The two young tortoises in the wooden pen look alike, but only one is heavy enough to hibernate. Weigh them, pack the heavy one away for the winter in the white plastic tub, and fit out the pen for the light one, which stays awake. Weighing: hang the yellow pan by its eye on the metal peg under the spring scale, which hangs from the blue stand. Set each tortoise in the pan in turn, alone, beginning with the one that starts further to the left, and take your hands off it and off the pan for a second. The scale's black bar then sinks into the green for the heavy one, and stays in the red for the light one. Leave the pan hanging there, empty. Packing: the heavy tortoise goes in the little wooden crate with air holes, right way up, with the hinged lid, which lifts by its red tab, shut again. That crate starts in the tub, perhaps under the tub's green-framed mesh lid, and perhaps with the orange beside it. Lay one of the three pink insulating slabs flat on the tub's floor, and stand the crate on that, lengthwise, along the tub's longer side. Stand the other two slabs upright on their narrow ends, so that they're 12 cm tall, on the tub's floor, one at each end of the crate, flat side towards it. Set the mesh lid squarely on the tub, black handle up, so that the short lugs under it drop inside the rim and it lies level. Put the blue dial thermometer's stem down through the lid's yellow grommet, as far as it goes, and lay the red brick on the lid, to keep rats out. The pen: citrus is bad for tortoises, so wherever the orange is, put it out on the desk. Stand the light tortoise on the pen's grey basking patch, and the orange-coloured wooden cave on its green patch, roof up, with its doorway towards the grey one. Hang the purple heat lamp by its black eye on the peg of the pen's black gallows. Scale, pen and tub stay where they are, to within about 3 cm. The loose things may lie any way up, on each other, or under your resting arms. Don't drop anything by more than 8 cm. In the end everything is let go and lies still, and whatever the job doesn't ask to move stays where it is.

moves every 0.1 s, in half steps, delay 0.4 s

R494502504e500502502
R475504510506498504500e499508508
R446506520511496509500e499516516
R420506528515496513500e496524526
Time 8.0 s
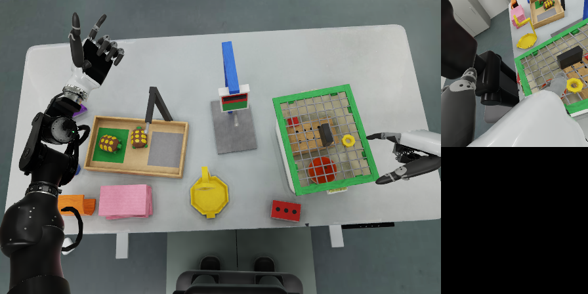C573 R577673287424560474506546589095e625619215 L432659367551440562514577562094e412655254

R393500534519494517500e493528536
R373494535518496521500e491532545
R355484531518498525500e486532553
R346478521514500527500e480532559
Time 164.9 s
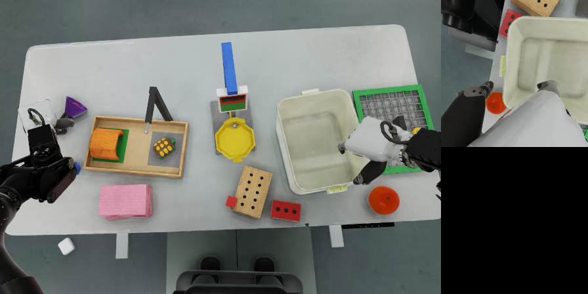C573 R568684291491598481472516595060e612593232 L380721336492593536420473554052e401634254

L502518504
L500518502
L500518502
L500512500
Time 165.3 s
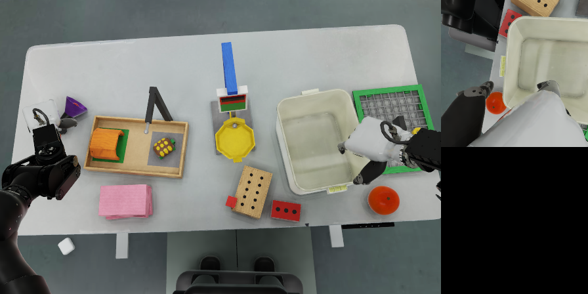C573 R568684291491598481472516595060e612593232 L380724337492593536420473554052e403638255

L502506498500500500461
L500502498500500500461
L500502498500500500485
L500504498500500500489
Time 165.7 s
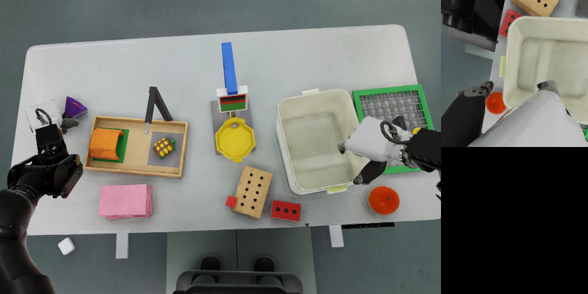C573 R568684291491598481472516595060e612593232 L380727338492593536420473554052e405641255

L500504498500500500489
L500502498498500500489
hold
hold
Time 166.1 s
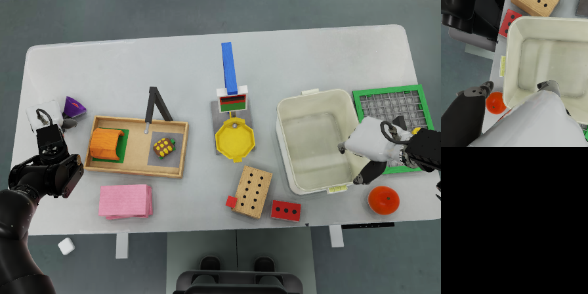C573 R568684291491598481472516595060e612593232 L380727338492593536420472554027e405641255

hold
hold
hold
L502482496500498494490
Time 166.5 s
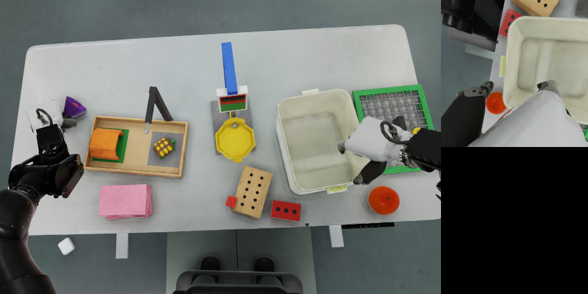C573 R568684291491598481472516595060e612593232 L380727338492593536420473554027e405641255

L504462496499496488490
L508444499500490478490
L510438501502484470490
L516444495503482466490
L521448494501482466490
L525452490499480466490
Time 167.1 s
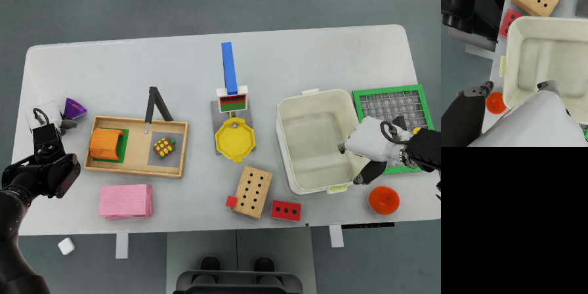C573 R568684291491598481472516595060e612593232 L382723336500594533417481552027e401636254

L525454490499480466490
L529460490498480468490
L529464490498480468490
L533468488499480466490
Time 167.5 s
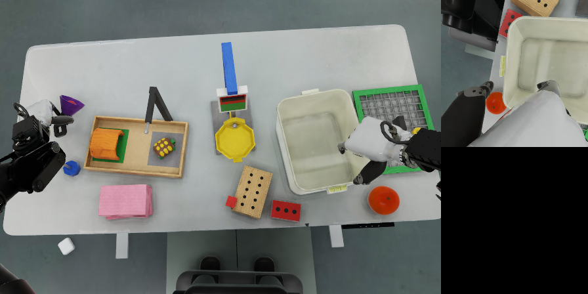C573 R568684291491598481472516595060e612593232 L387715333519593532409504541027e396628250

L531470486496478468490e491472487
L533472486496478468490e495472492
L535472487496480470490
L533476484496480468490
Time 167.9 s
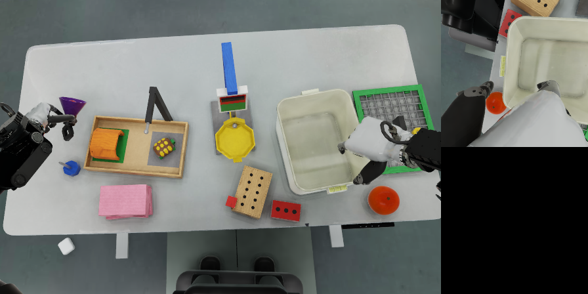C573 R568684291491598481472516595060e612593232 L394709330536587533408528527027e393623246

L537476487496480468490
L535480485494478467490
L537482485494478467490
L535484485494478467490e497482492
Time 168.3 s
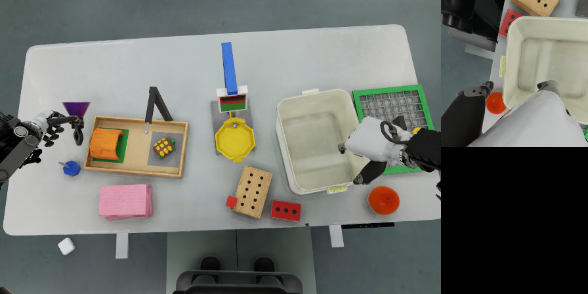C573 R568684291491598481472516595060e612593232 L402705326551578536415551512027e391620244

L535484485494478467490e497480492
L533478488496480470490
L537478489496480468490
L535482489494480467490
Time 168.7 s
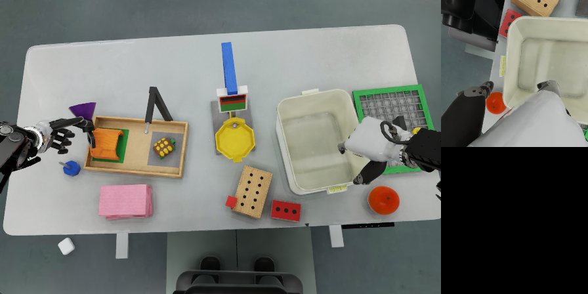C573 R568684291491598481472516595060e612593232 L411703321564566541429571496027e389618241

L535484487492480467490
L533482488492478467490e497490492
L533484488492478467490e497488492
L531482492494480469490
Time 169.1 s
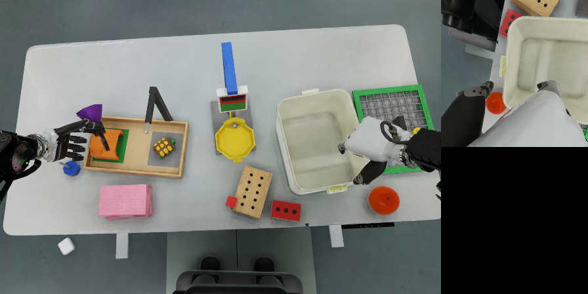C573 R568684291491598481472516595060e612593232 L419699318571552548449585485027e388616238

L531482490494480467490
L529486488492480467490
L529488488490480467490
L527488490488480467490
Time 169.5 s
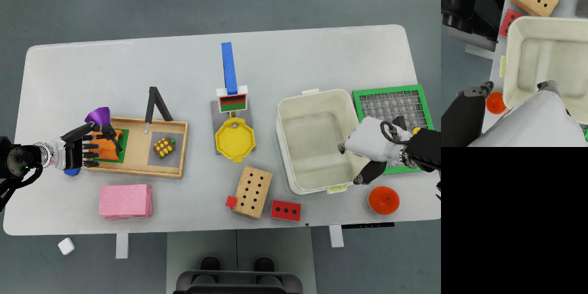C573 R568684291491598481472516595060e612593232 L427696316574537556474593474027e387616236

L525488488488482469490
L525490486488482469490
L525492486488480467490
L521494486488480467490e498500496
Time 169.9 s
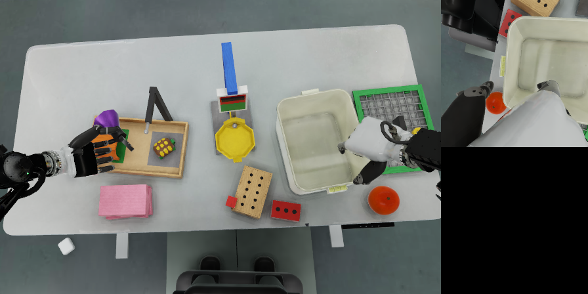C573 R568684291491598481472516595060e612593232 L433694313573523564501594465027e385617234

L519494483488482469490e498500496
L519494485488482471490
L519494485486482469490
L519496483486482467490
